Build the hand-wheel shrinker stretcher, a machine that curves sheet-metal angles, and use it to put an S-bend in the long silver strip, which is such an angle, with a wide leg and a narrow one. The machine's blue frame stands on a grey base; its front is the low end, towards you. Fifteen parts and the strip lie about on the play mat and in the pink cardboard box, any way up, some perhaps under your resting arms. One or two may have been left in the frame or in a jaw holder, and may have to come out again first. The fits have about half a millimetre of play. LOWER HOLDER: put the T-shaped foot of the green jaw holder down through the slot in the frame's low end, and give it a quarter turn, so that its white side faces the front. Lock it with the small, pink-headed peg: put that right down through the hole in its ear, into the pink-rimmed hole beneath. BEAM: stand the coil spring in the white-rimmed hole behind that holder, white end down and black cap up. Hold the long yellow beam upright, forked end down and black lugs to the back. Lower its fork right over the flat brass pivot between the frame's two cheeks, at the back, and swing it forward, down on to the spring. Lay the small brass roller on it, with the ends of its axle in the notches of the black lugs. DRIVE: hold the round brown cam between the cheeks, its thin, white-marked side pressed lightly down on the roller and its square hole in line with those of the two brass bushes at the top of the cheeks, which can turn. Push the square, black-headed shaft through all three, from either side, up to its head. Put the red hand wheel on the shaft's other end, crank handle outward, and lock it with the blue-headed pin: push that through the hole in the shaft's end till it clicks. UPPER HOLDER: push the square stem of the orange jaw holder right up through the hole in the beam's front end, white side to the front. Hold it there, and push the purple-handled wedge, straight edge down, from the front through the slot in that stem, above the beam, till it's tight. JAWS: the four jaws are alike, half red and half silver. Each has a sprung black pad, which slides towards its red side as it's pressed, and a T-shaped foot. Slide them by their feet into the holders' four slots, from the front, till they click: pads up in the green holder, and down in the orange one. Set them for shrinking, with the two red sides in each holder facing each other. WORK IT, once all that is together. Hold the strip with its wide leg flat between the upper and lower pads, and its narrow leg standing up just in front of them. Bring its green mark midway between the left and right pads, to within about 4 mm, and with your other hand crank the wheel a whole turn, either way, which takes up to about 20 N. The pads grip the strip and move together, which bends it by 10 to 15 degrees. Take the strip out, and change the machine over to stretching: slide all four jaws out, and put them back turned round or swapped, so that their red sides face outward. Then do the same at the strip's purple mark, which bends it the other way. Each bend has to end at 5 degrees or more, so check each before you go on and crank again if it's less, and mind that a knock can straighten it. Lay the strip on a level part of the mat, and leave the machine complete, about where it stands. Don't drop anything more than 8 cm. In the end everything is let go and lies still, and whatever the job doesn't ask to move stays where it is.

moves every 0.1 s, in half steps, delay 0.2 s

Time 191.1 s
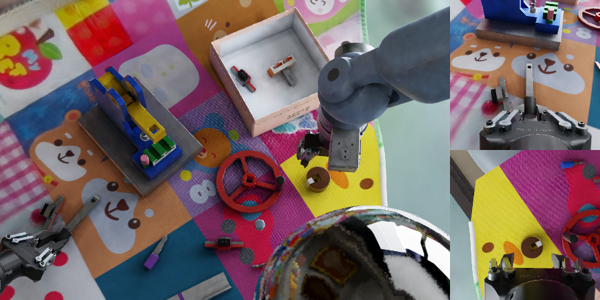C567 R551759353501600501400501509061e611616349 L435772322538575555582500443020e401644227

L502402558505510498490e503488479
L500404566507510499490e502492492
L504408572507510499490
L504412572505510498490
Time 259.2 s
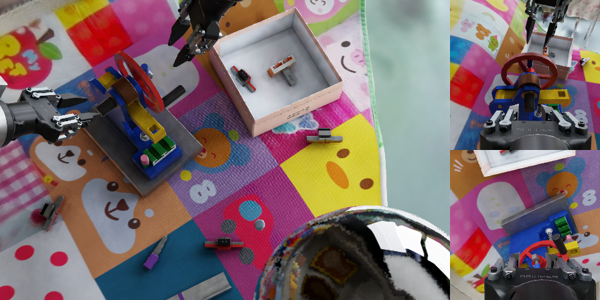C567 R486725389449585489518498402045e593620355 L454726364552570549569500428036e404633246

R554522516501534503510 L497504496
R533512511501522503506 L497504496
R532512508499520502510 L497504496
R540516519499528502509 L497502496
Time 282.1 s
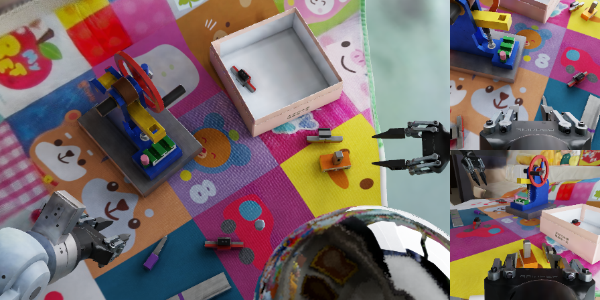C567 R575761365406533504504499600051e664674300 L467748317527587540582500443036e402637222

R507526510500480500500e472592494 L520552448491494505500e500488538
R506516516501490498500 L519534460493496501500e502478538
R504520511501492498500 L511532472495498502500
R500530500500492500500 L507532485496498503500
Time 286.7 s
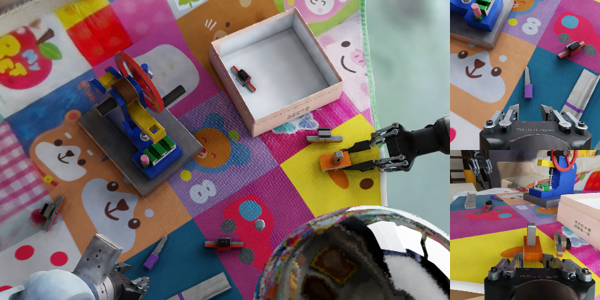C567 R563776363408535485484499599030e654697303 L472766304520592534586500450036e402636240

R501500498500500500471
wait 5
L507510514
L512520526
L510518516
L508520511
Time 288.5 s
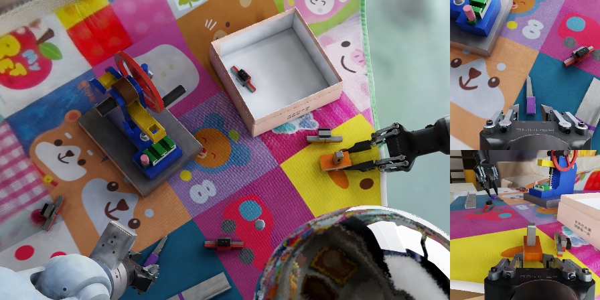C567 R564776363408535485484499599030e654697303 L475774311520592534586501449036e404641253

L504512502
L503510499
L503506499e497512496
L501504498
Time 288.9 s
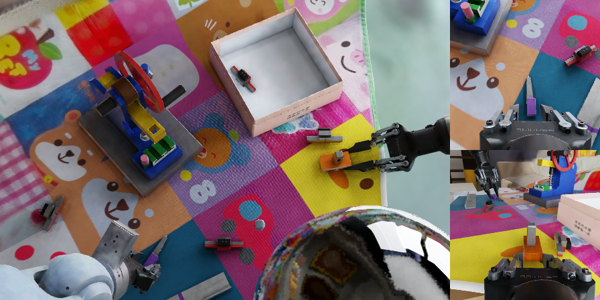C567 R564776363408535485484499599030e654697303 L475776312520592534586501449036e404642255

hold
L499502497500500500463
L499502497500500500463
L499502497500500500475
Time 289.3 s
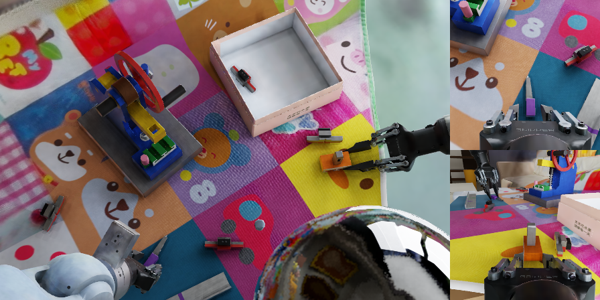C567 R564776363408535485484499599030e654697303 L476776312520592534586500449026e404643255

L500502496500500500487
L500502496498500499487
L500502496498500499487
hold
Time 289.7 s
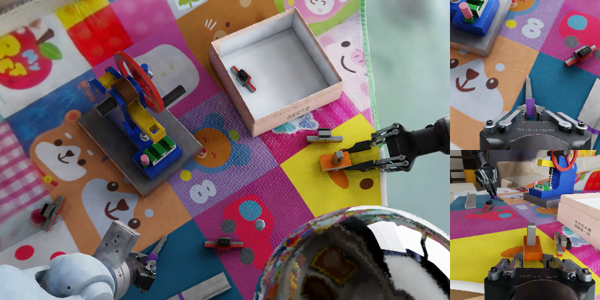C567 R564776363408535485484499599030e654697303 L476776312520592534586501448014e404643255

hold
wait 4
R500494500 L499496497
R500490500 L499492497
R499476502 L503478499
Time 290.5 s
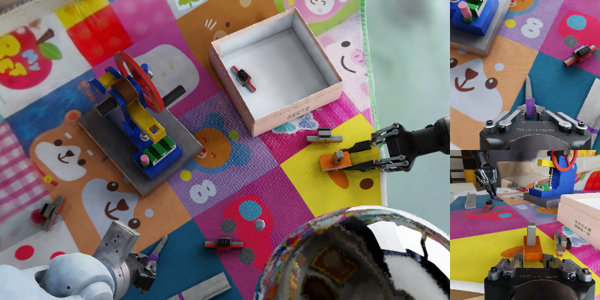C567 R564776363408536485483500599030e654696303 L475776312520592534585501448014e404643254

R496462505 L504466500
R480448504502494501490 L508462506502494490490
R462438500500490500490 L511466510504488482490
R457436502499488502490 L509472509504486482490
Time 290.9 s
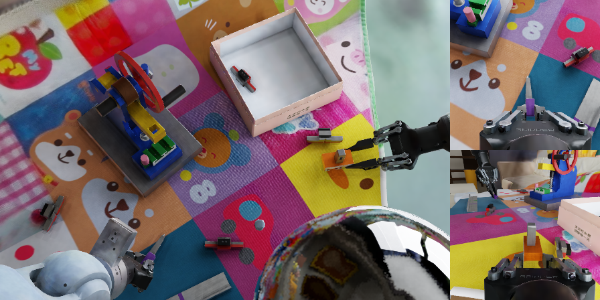C567 R563770362408536483482500598030e656693304 L476771312521592534586499449014e403641250

R446446502499486502490 L511478510502486481490
R436456499499484502490 L513480510503486479490
R431460497499482502490 L507482514503486479490e492522450
R430468498499484502490 L504482515503484479490e492524450
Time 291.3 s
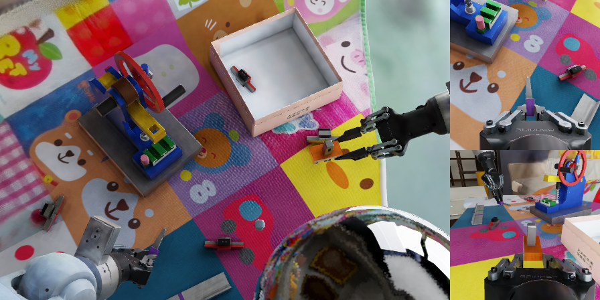C567 R553760362411536474473502596030e654692308 L478766313530587538590487458014e401642241

R427470501499486502490e467518542 L506484516504484478490
R427474497499486502490e466514544 L509484513504486478490
R426476499499486502490 L508484515503484479490
R424480498497486501490 L509482518503484479490
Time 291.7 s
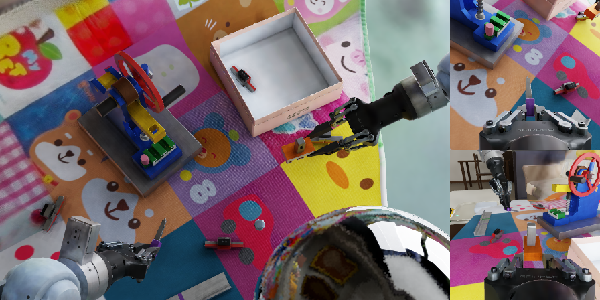C567 R540755362414536464463503593030e648697315 L479763316539581543591474467014e400645233

R428480499498488499490 L510480516503486479490
R430484503500488500490e454512547 L508482517503484479490
R427486501499486502490e450510552 L509480518503484479490
R428488499497488501490 L509482518503486479490
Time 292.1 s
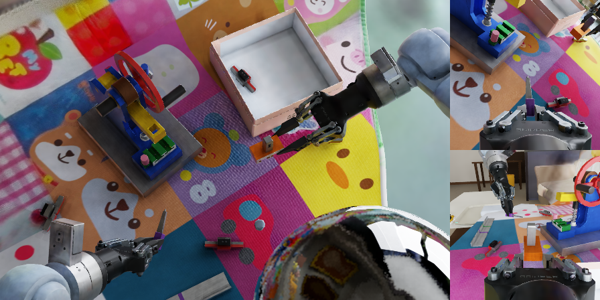C567 R526753360418536456454504589030e638702322 L481759319546574549589461476014e400647228

R428492499498488499490 L509480519503486479490e500520480
R428494499498486499490 L509482519503484479490e500520480
R427492501497486501490e434500551 L510480520505484480490
R430498503497486501490e431492554 L511482518503486479490
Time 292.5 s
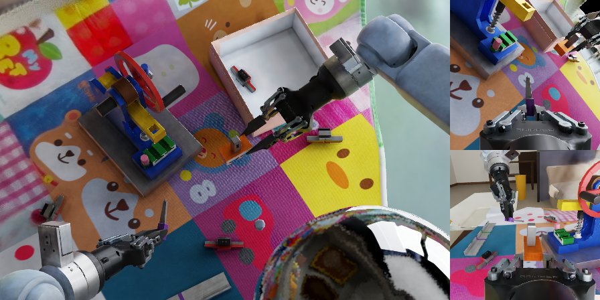C567 R511752359423536447445506584030e627705331 L483755323551566556584448484014e400650225

R429504505498486499490 L511482518504486478490
R428504502498486499490 L509482519503484479490
R431512501498486499490 L509482518501484478490
R435522503498488499490e411488540 L510480520504486478490
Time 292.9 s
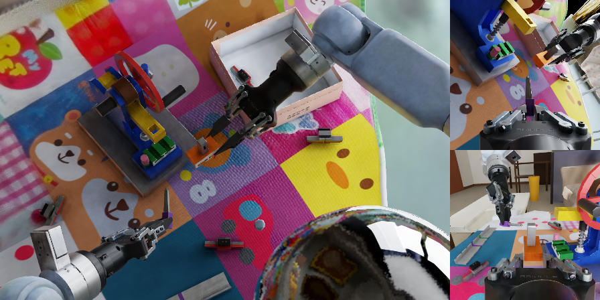C567 R496752358429535439437507577030e611706340 L485752326553557563577436492014e400653224

R437526502498488499490e412482538 L509482519503486479490
R465518508499494497490 L512482521502484477490
R488502508 L516474527505480471490
R503498508 L516476527505480469490
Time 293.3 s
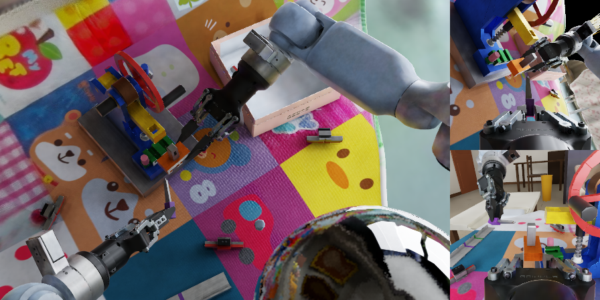C567 R485757357435535432430508571030e597705346 L487747331555546570566425499014e400656225

R500496504e505478513 L517478525504480469490e501534512
R498496504e505474518 L514480526503480470490e501538512
R501500507 L514478526504478469490
R500496504 L514480526504478469490
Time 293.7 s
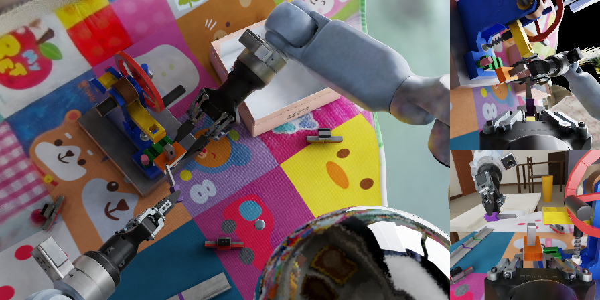C567 R485757357435534432431509571030e596703348 L489742336552532579547412505014e400661228

R497496505 L513484524504480469490
R497494505e504482511 L511484523504480469490
R496494503e502478514 L510486522503480470490
R500498504 L508486521504480469490
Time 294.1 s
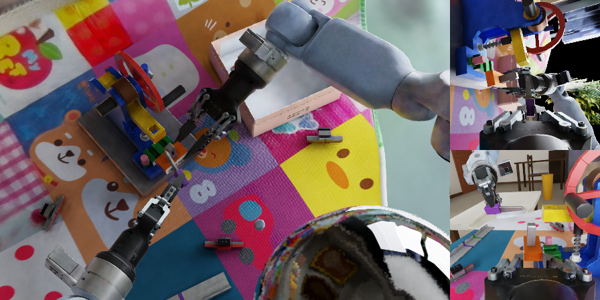C567 R485757357435534432431509572030e596701349 L490738342544518588525403508014e401669232

R498496504 L506488520505480471490e513562500
R496494503 L504496511501488483490e512550488
R496494503 L500498509501492487490
R496494503e501480512 L496496514502492490490
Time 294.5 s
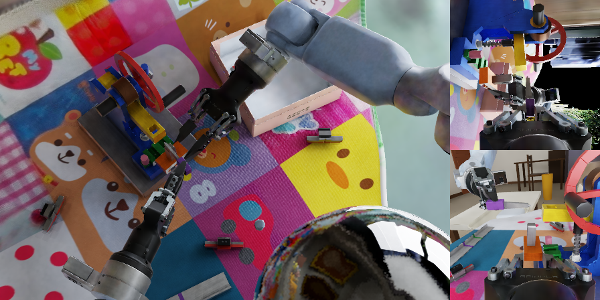C567 R486757358435535433431509572030e596699350 L491735345536509593506400508014e403677234

R496494503e500476513 L498496514502492490490
R500498504 L498494514501494489490e509530486
R498496504 L498496514500494491490e510532478
R496494505 L495494511502492492490
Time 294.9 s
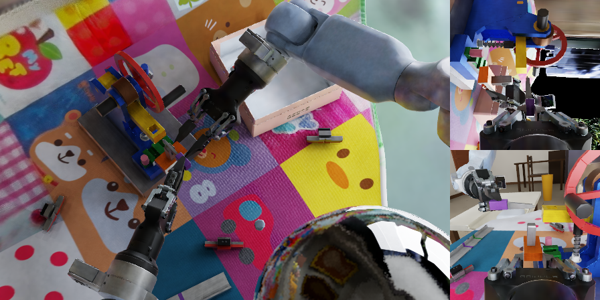C567 R486757358435535432431509571030e596697351 L491735348532506595498400507014e404682233

R496494505 L497496505502496496490
R496496503e501488507
R496496503e502488505
R500498504
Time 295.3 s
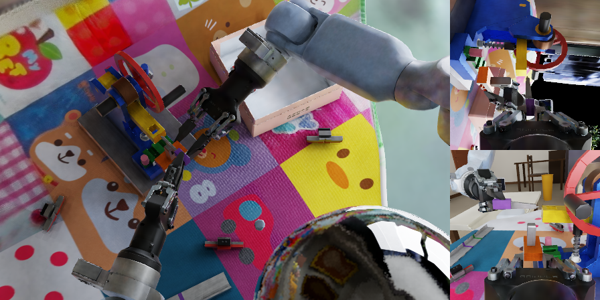C567 R485757358435534432431509572030e596696352 L490734349529505596495400506014e405685231

R500498504
hold
hold
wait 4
R498498499500502500490
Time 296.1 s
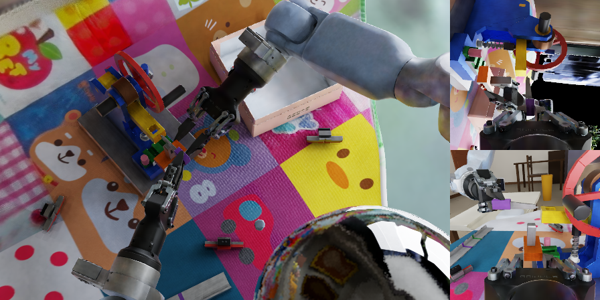C567 R485757358435535433431509572030e596695352 L490734349529504596495400506014e405685231

R498496499500504500490
R491498505
R484500510
R480502515
R481500518e471486511
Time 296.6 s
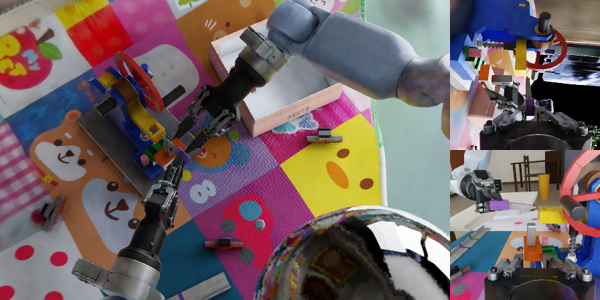C567 R484757359434535434432509573030e596694353 L490734349529504596495400506014e405685231

R488500512e482484511
R489502508
R489500506
R486498502
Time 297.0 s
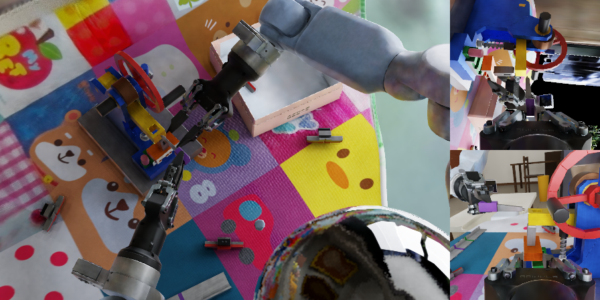C567 R482756362433535434433509573030e591693354 L490734349529504596495400506014e405685231

R493500501
hold
R498492499
R496482498
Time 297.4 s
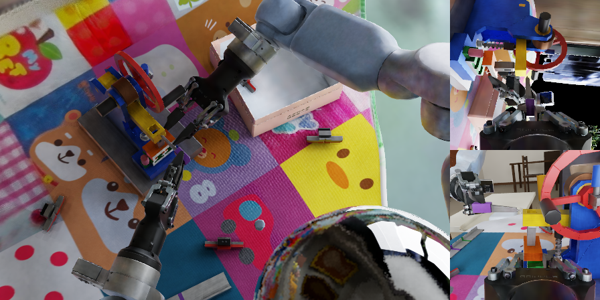C567 R480756363433535434433509573030e589693355 L490734349529504596495400506014e405685231

R497484496e505482509
R496492498e504486506
hold
hold
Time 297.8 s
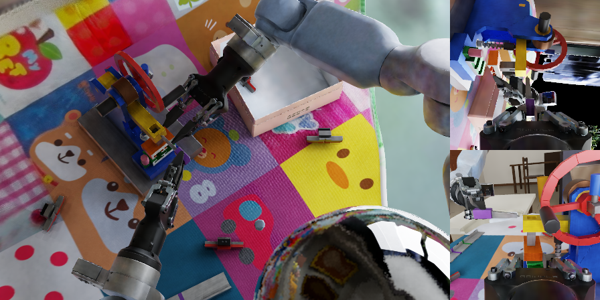C567 R480754363433534434432509573030e590691355 L490734349529504596495400506014e405685231

R498492499
R498480499
R497472501
R497472501
R496470498
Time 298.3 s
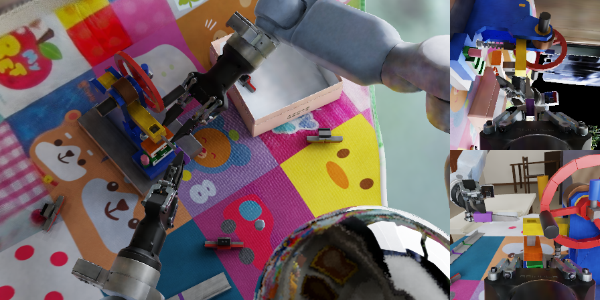C567 R480751363434535434432509573030e590689356 L490734349529504596495400506014e405685231

R496470498e511474510
R496480498e507480508
R500494500
R499496497
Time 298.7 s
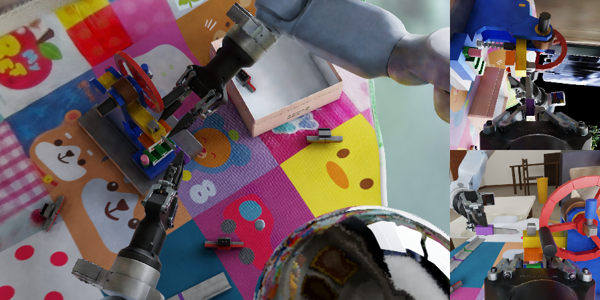C567 R479747364434535434432509573030e592686357 L490734349529504596495400506014e405685231

R498496499
R499496497
R498496499
R499496497
R498496499
R498496499
R498496499
R498496499
R498496499
R498496499
R498496499 L499500502
L499498502499500497490
L497496501
L497494501498502499490e502504477
L496496500e504508473
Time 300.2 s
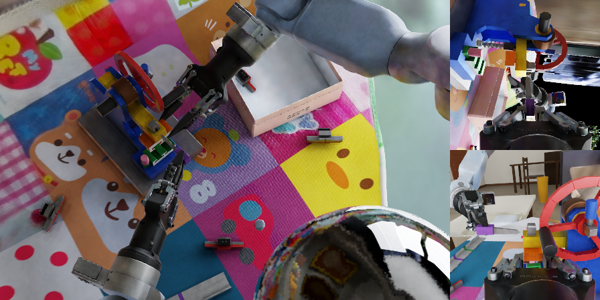C567 R480747364434535434432509573030e592686357 L490734349529504596494400506014e405686230

L493496501
L494502504
L489502508
L487504509
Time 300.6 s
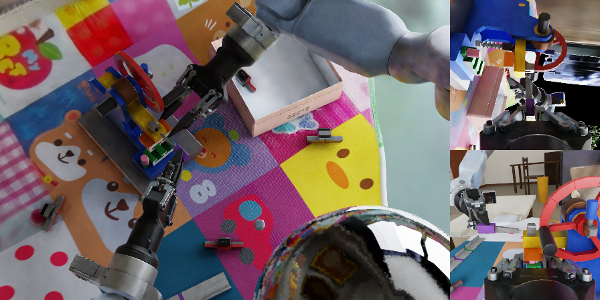C567 R479746364434535434432509573030e592686357 L490733350530505595494400507014e406686228

L487502509e505510485
L489502510e506514483
L487504509
L489504506
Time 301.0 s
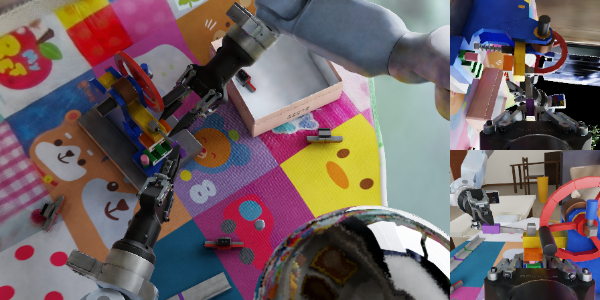C567 R479746364433535434432509573030e592686357 L488733352530505595494400507014e406687227

L489504506
L489504504
L489504504
L489504504
